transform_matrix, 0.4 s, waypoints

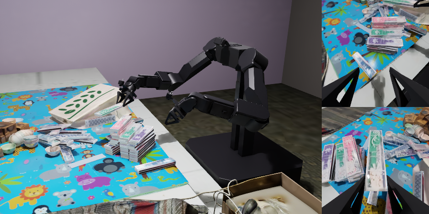R 668 -118 203, 64 42 -64, 55 -84 0, 48. L 520 279 233, 57 -42 -71, -60 -80 -1, 72. Camera 1076 1686 853, -32 -88 -34, -94 34 0
right matrix: 0.537 0.548 0.641 0.668 0.350 -0.836 0.421 -0.118 0.767 -0.002 -0.641 0.203; gripper: 0.048
left matrix: 0.565 -0.596 0.571 0.520 -0.425 -0.803 -0.418 0.279 0.708 -0.007 -0.706 0.233; gripper: 0.072

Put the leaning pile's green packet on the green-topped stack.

right matrix: 0.423 0.706 0.568 0.607 0.427 -0.708 0.562 -0.006 0.799 0.005 -0.601 0.240; gripper: 0.035
left matrix: 0.566 -0.595 0.571 0.520 -0.424 -0.804 -0.417 0.279 0.707 -0.005 -0.707 0.232
